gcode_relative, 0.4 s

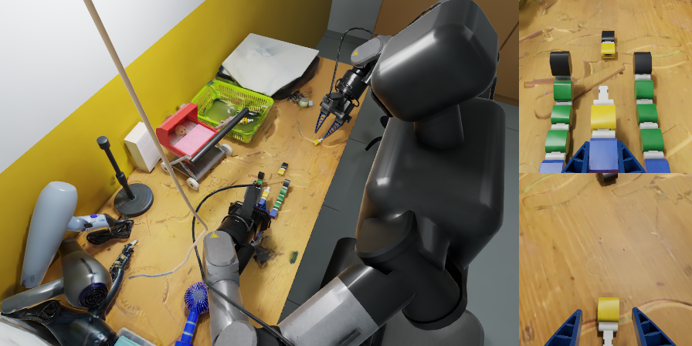R 273 -330 49, 23 64 -74, 94 -34 0, 35. L 336 34 52, 5 -90 -44, -100 -6 1, 18. Camera 118 469 866, 27 -53 -81, -89 -45 0

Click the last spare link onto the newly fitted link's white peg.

T1 G91 G1 X0.1 Y0.5 Z-0.4 A0.0 B0.0 C0.0 S35.6
T2 G91 G1 X0.0 Y0.0 Z0.0 A0.0 B0.0 C0.0 S0.0
